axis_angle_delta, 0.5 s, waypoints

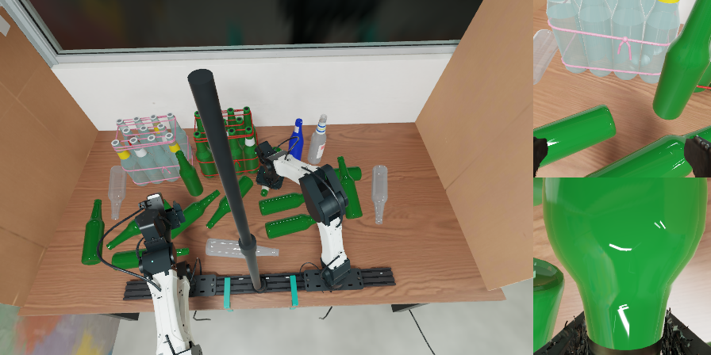R 385 -40 68, 26 14 -96, -27 -94 -21, 39. L 215 319 211, 86 28 -43, 30 -95 -1, 90. Camera -200 -23 1008, 55 -1 -84, -4 -100 -1

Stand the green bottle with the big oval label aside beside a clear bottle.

right position: 0.7 0.0 3.2; rotation: 0.37 -0.92 0.13 4.3; gripper: 0.0
left position: 0.0 0.0 0.0; gripper: 9.1
